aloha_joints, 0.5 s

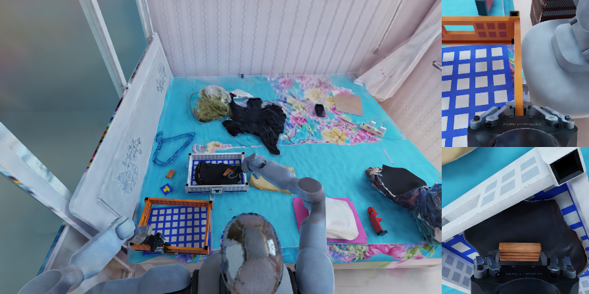R joints 24 70 -79 52 -103 24 26, 711 6 64, 35 54 -77, -84 55 0, 66. L joints 21 11 41 -112 -29 -11 57, 237 320 77, -5 -55 -83, -100 8 0, 12. Camera -120 66 1236, 67 -1 -74, -2 -100 0
[0.363, 0.197, 0.713, -1.951, -0.511, -0.196, 0.991, 0.12, 0.415, 1.223, -1.374, 0.916, -1.791, 0.425, 0.451, 0.64]

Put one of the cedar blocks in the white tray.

[0.363, 0.197, 0.713, -1.951, -0.511, -0.196, 0.991, 0.00, 0.416, 1.226, -1.375, 0.921, -1.793, 0.424, 0.441, 0.81]
